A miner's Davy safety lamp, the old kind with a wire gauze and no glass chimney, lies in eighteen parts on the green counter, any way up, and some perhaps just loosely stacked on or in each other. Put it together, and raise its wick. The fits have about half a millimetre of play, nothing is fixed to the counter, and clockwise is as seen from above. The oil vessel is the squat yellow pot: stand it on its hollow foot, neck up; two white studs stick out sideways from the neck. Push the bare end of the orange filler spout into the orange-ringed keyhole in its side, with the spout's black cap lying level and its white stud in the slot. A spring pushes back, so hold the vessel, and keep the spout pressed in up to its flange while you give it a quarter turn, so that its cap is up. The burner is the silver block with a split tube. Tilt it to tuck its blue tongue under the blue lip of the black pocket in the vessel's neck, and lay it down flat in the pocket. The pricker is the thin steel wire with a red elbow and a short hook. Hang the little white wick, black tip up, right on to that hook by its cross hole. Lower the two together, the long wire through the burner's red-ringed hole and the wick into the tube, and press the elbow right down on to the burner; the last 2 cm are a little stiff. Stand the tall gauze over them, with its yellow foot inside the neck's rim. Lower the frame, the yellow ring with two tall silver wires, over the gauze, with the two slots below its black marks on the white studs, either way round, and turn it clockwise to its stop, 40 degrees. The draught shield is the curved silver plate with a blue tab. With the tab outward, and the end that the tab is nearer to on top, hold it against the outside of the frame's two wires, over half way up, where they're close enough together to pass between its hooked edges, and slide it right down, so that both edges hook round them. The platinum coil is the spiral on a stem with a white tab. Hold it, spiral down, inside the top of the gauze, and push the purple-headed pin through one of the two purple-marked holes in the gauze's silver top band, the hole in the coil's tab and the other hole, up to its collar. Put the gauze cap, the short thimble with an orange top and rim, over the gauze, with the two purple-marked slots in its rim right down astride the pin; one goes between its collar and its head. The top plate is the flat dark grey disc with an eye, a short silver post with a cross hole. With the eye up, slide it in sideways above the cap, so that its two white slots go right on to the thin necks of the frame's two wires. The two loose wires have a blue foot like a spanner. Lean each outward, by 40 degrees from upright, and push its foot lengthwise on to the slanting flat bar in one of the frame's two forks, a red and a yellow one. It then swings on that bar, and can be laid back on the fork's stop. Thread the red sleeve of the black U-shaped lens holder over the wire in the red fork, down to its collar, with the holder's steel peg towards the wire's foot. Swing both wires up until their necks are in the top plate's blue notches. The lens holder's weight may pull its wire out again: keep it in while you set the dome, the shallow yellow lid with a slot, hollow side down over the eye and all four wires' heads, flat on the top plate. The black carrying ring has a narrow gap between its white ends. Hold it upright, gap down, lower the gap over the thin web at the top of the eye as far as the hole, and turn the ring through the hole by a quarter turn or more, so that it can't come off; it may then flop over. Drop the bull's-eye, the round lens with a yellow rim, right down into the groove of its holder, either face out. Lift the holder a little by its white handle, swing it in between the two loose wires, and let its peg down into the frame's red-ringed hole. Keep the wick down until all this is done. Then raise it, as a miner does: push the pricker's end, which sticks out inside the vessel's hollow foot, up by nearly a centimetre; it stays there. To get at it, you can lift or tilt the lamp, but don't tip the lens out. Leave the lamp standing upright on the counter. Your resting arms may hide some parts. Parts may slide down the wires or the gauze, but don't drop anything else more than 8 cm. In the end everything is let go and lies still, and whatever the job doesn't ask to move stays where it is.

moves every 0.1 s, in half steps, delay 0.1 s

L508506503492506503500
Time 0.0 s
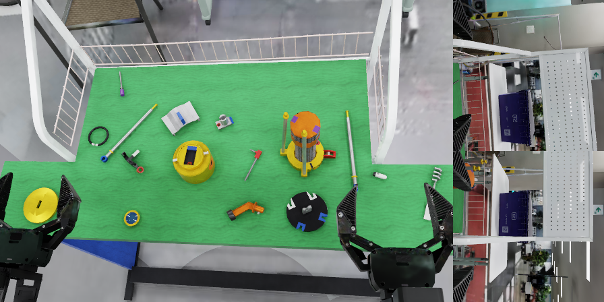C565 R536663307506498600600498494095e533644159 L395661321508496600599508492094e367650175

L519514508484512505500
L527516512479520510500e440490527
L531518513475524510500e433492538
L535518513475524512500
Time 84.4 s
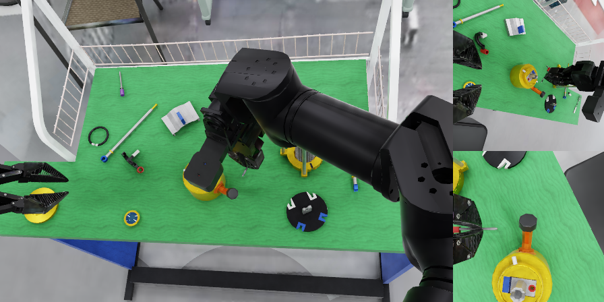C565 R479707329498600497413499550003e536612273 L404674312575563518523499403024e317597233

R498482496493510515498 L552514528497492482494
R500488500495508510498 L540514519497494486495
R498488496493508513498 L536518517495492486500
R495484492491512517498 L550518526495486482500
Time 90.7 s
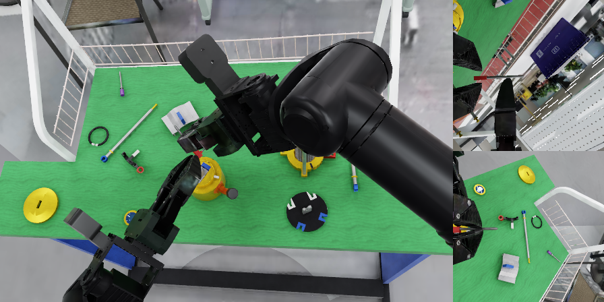C565 R455672330436572526560527575003e552620258 L460678324548506587563428471009e355660232

L500498500500500500488
L498500500500500500495
L498500500500500500495
L498500500500500500495
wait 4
R500500500500500500514
R500500500500500500509
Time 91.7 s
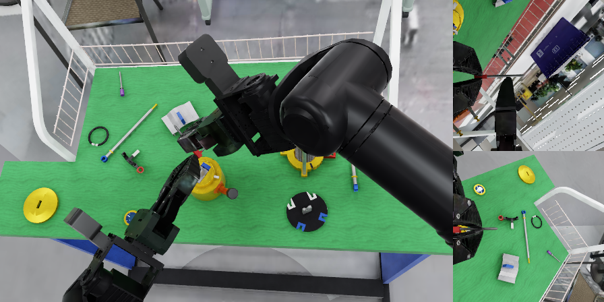C565 R455672330436572526560527575004e552620259 L460677324548506587563428470005e355660232

R500500500500500500506
hold
hold
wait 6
R514484495500500500512
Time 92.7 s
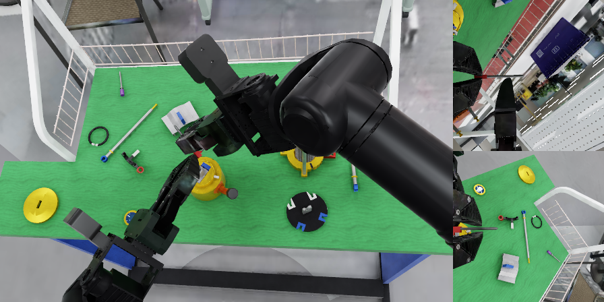C565 R455671329436572525560527575012e554619258 L460677324548506587563428470005e355660232

R529468488500500500512
R537458487502502500509
R535460485
R544488478500498502500
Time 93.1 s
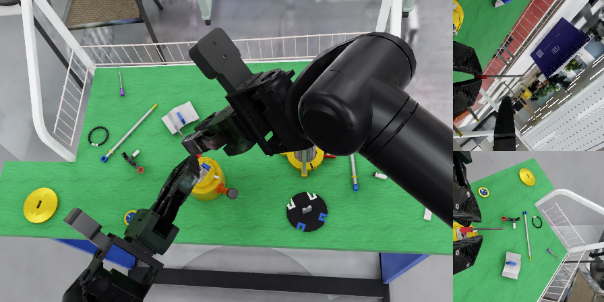C565 R462665327436572526561527575022e558617254 L460677324548506587563428470005e355660232

R552514470498496504500
R546526470498498504500
R544526470498498504500
R552530470496496504500
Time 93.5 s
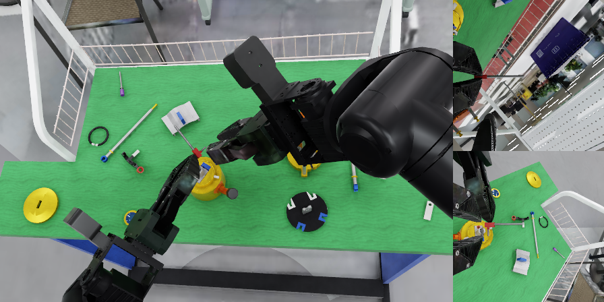C565 R471668322433570525558529576022e565615245 L460677324548506587563428470005e355660232

R560534471496496504500
R536524479
R537528481496496502500
R546530478498494504500
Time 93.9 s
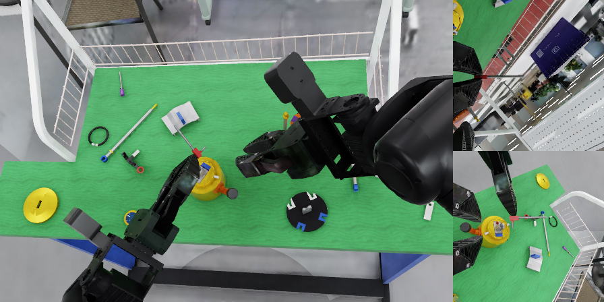C565 R481672317430568521554531578022e570613237 L460677324548506587563428470005e355660232

R564542479496496502500
R539528483e508504475
R539528489498496500500
R549530488500492500500
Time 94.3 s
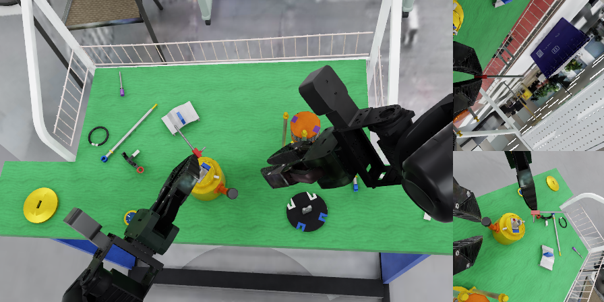C565 R490678314428567518551533580022e572613231 L460677324548506587563428470005e355660232

R565540487500494500500
R539530489
R541532491500498498500
R551534492504492498500
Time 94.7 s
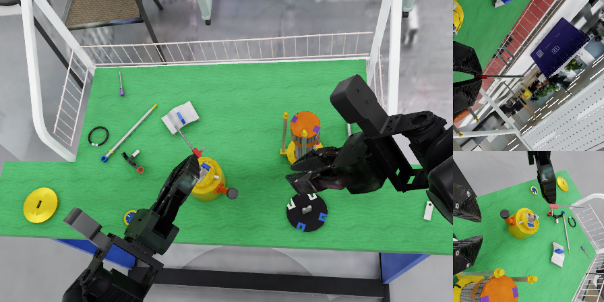C565 R500683313428567516548531582022e573612227 L460677324548506587563428470005e355660232

R567544490502494498500
R542530493
R542530495502496498500
R552534498508492495500
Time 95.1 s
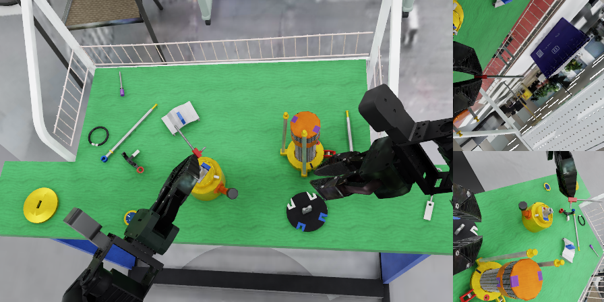C565 R512690312428568515544527586022e574612225 L460677324548506587563428470005e355660232

R566544497505494494500
R542528495
R542526500504498498500
R552532504510494495500
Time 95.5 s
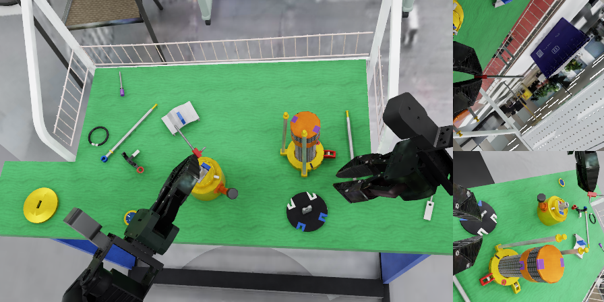C565 R523695313430570516541521589022e574614224 L460677324548506587563428470005e355660232

R566544500509494493500
R540528499506496496500
R542526502506498496500
R553528510512496495500
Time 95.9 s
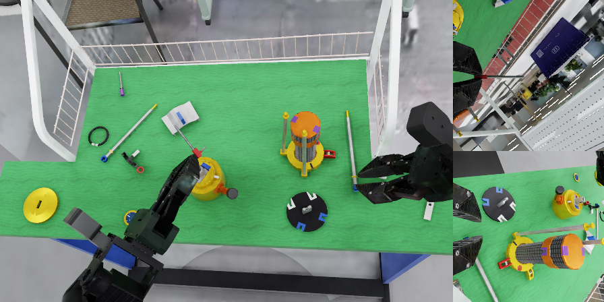C565 R531700314432571518539514591022e573616225 L460677324548506587563428470005e355660232

R563536507509498493500
R544528502506500496500
R535520505506500498500e492522499
R533518505506500498500e492522501
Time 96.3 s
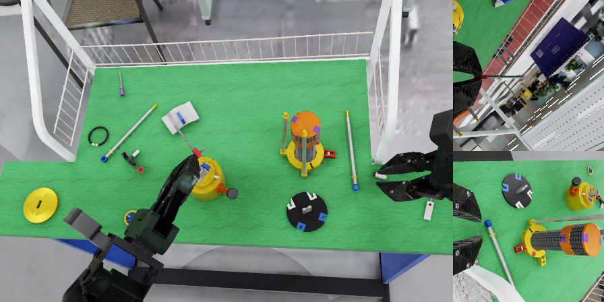C565 R542705316434572522538506592022e572619226 L460677324548506587563428470005e355660232

R531514507506502498500
R529510506
R520510504504500498500
R516508505
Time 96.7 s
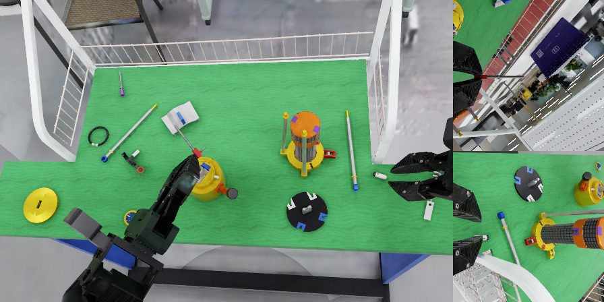C565 R547707317436572525538503592022e571621226 L460677324548506587563428470005e355660232

R514506505504500498500
R512508503
R512506503502500500500
R512506503502500500500
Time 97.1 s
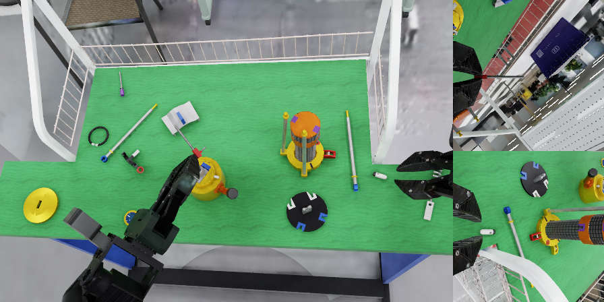C565 R549708318436573526538501592022e570622227 L460677324548506587563428470005e355660232

R510504503
hold
hold
hold
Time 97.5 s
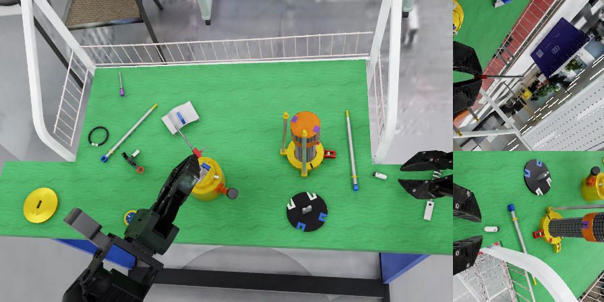C565 R551709318436573526538500592022e569623228 L460677324548506587563428470005e355660232

hold
R490512503500502500500
R483522507
R478526506500502500500
R486522501
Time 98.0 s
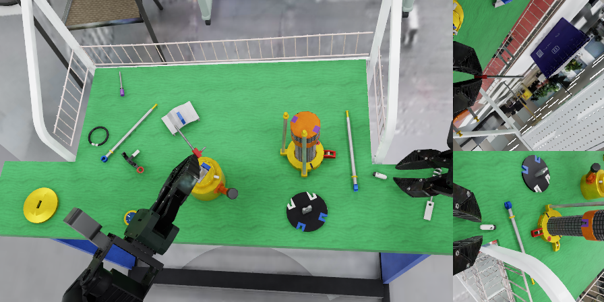C565 R548711320437572528540499592022e568625229 L460677324548506587563428470005e355660232

R490518499
R488518501
R490518501
R492516501
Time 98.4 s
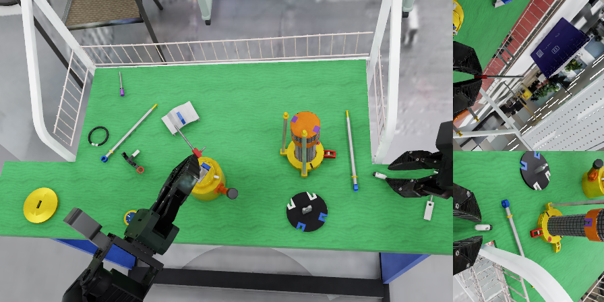C565 R546714321437572528540499592022e567626230 L460677324548506587563428470005e355660232

R492514501
R494512499
R498508498
R502506498
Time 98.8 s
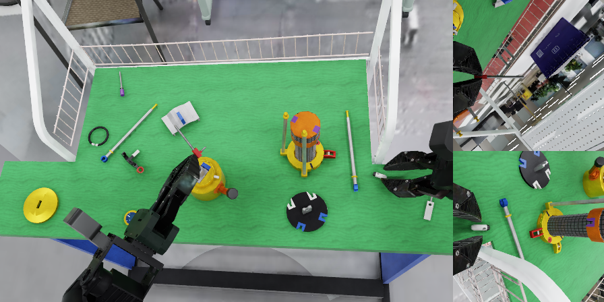C565 R544715321437572528540499592022e567627230 L460677324548506587563428470005e355660232

R502506496
R500506496
R500504496
R500504496
R500504496
R500504496
R500504496
R500504498
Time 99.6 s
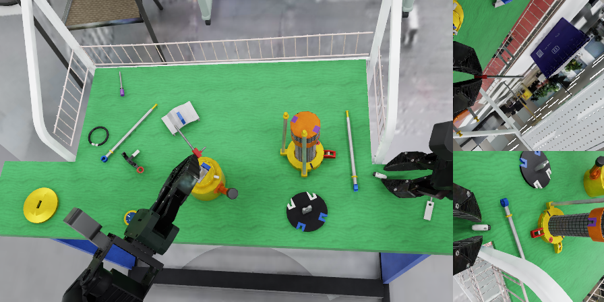C565 R545716321437572528540500592022e567627230 L460677324548506587563428470005e355660232

hold
hold
R500502500500502500479
R500502500500502500479
R500500498500500500486
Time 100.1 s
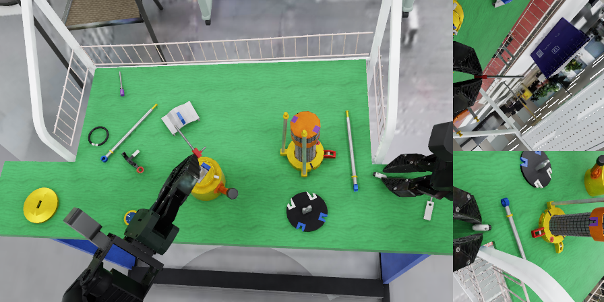C565 R544716321437572528540499591008e567627230 L460677324548506587563428470005e355660232

R500500498500500500493
R500500498500500500493
R500500500500500500493
hold
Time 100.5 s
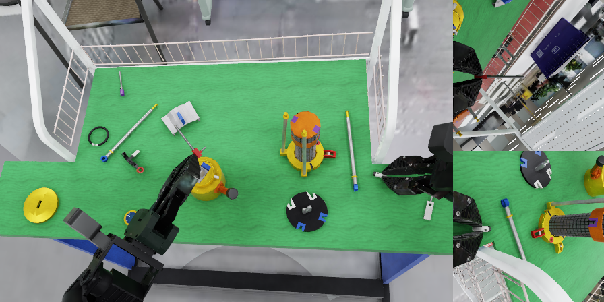C565 R544716321437573528540500592008e568626229 L460677324548506587563428470005e355660232

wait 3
R500484500
R500468500
R500456500
R498450504
R499466506
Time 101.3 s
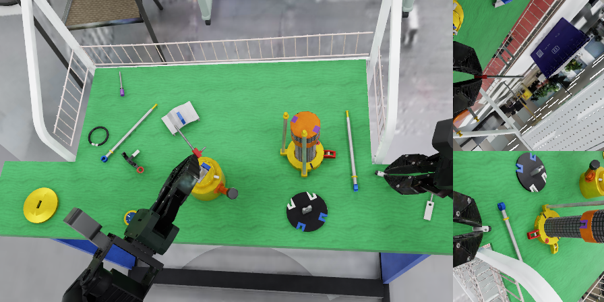C565 R545709320437573528540500591008e569623228 L460677324548506587563428470005e355660232

R499486506
R498496502
R498496502
R498496502
R498496502
R500496502
hold
R500496502
R500496502
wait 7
L500498500507502507495
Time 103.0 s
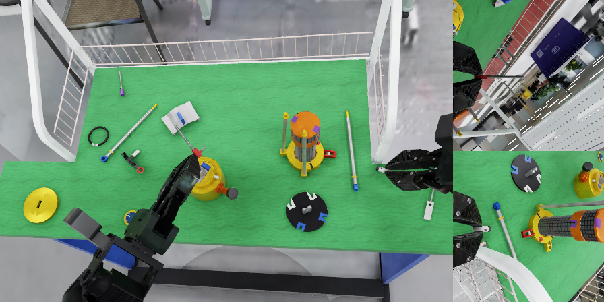C565 R545707321437573528540500592008e570622227 L460677324548506587563428470005e355660233

L500496500515504513495
L498498502522506520495
L498500500526508526495
L496500500526508526495
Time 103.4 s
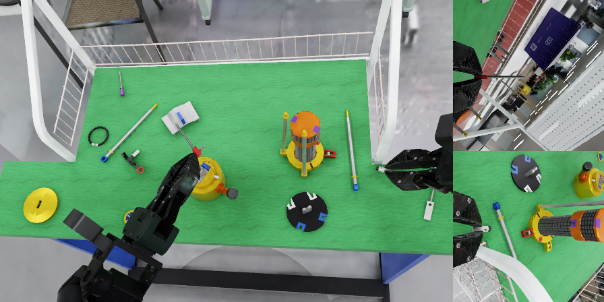C565 R545707321437572528540500592008e570622227 L460675324552498585571445456005e353659234

L496500500526506526495
L496500500526506526495
L496500502526506526495
L496500502528504526495
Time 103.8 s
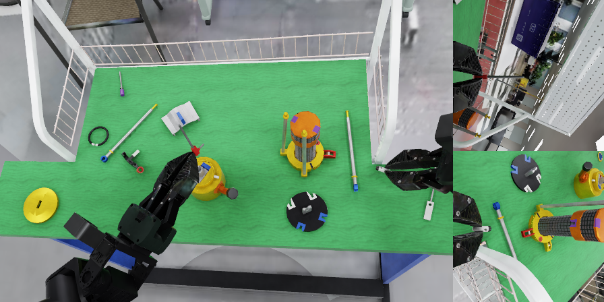C565 R545707321437572528540500592008e570622227 L459674324556492582576466445005e351657236

L496500502528504526495
L494504502526504526495
L494502502528504526495
R475492488503498510493 L494502502528502524495e496498500
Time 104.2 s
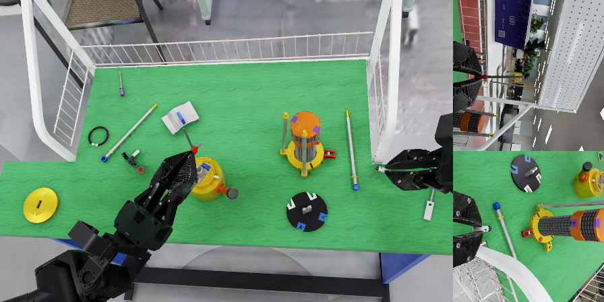C565 R544706321436571528540500592008e571622226 L459673324561484577578496437005e350655239

R450484476506496520493 L494502502528502524495e496498500
R439486467506494524493 L494504502524502522495
R435486469508494523493 L494504504520500518495
R438486473508496521493 L493500507519500516495
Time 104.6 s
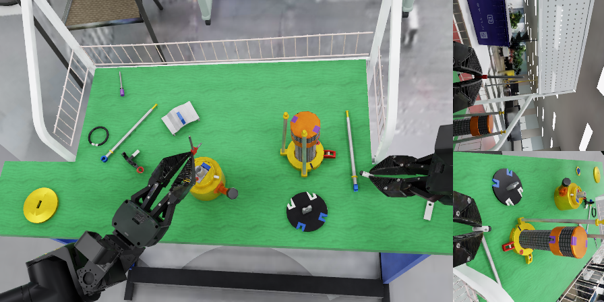C565 R533703316425560529537501593008e571622223 L459673324565481574576516437005e349655240

R436486473508498521493 L494500502519500516495
R434484475510498523493 L492502505519500516495
R434486475510496521493 L496502504519500516495
R432486482512496521493 L494502504519498516495
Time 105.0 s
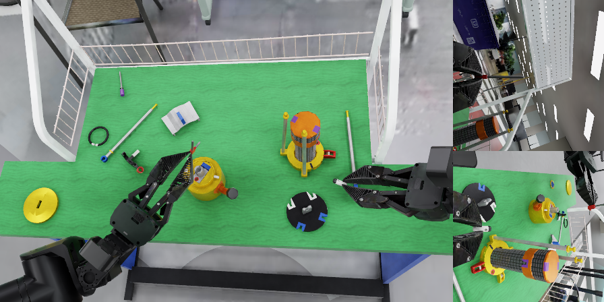C565 R518698312415543532535499594008e570626220 L458673324568477570573536441005e348653241

R429482486512498523493 L494500504519500516495
R431482486510498523493 L494500504519500516495
R431480488512498521493 L492500505519498516495
R431478492514498521493 L494502502519500516495
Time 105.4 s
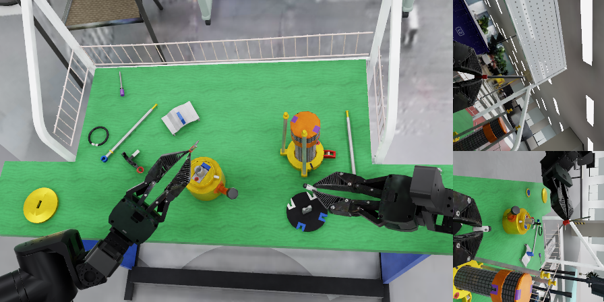C565 R506694310410528534534497594008e568631219 L458673324570476567568550447005e347652243

R431478494512498521493e475544492 L494500504519500516495
R434476500512500523493e469548495 L495500506519498516495
R434470503514500523493 L494500504521498516495
R438472505512500521493 L496498502519500514495
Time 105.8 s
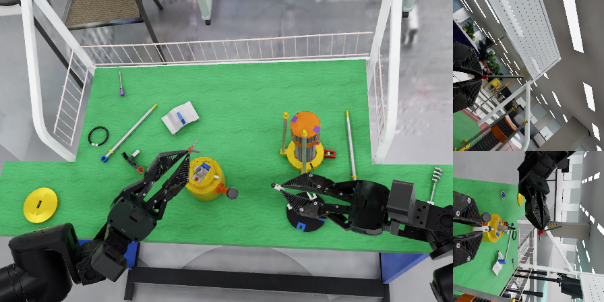C565 R490687310406508534534493594008e561640219 L457673324574474563560567457005e346651244

R441472511512500521493 L494500504519500516495
R441470515512498521493 L494500504521498516495
R445472517512498519493 L494500504519498514495e498500496
R467480515509500511493 L496500502511500509495
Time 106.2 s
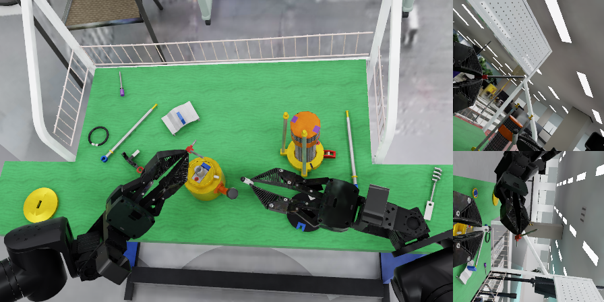C565 R478681313406492533534490594008e555647222 L457672324576473559553578467005e345650245

R475486514507500509493 L494504502506498505495
R475484518507500509493 L496504500509498507495
R473484516505500510493 L496504502509500507495
R483488513505500508493 L496502502508500505495
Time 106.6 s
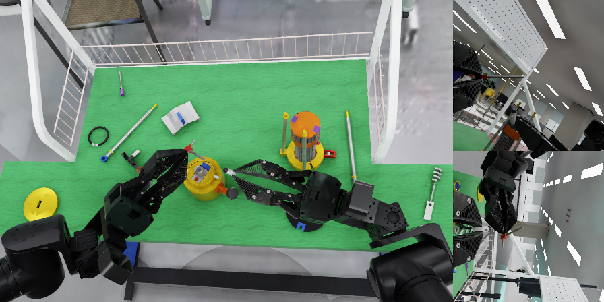C565 R473678315407484532534488593008e549651225 L456673324577473558550582472005e345650245

R485490511502500506493 L496500502506498505495
R487492511502500506493 L498502502504498506495
R491494509e480514506 L500500500504500504495
R489494507502500504493 L498502500504500504495
